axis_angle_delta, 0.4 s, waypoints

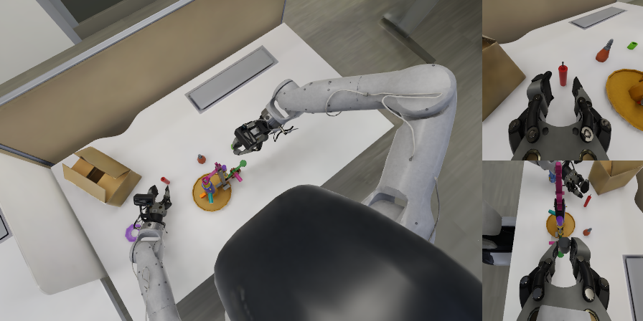R 409 -139 255, 3 81 -59, 100 0 5, 22. L 522 168 71, 76 -60 -26, -62 -79 0, 36. Camera 189 17 1007, 24 -18 -95, -61 -79 0

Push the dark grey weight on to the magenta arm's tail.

right position: -0.3 3.6 4.3; rotation: 0.99 0.13 0.01 7.4; gripper: 0.4
left position: 0.0 0.0 0.1; rotation: -0.32 -0.32 -0.89 0.4; gripper: 3.6
